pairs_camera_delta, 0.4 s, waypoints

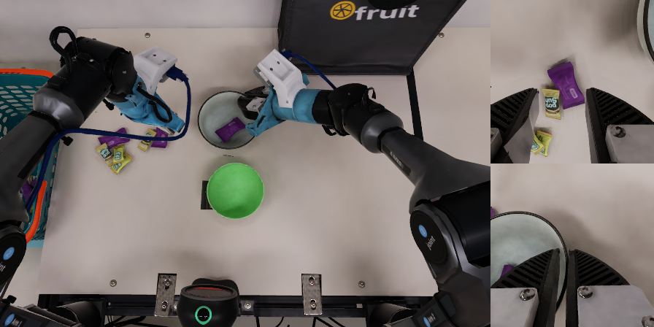R 4 -131 708, -65 -20 74, 63 -68 37, 7. L -178 -84 684, 4 17 98, 87 48 -12, 41. Camera 847, -1 -27 -96

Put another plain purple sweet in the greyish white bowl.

R: grip=-7 | L: position x=+1 y=+13 z=+58 rotation rx=-6.3 ry=-4.3 rz=-9.6 grip=-1
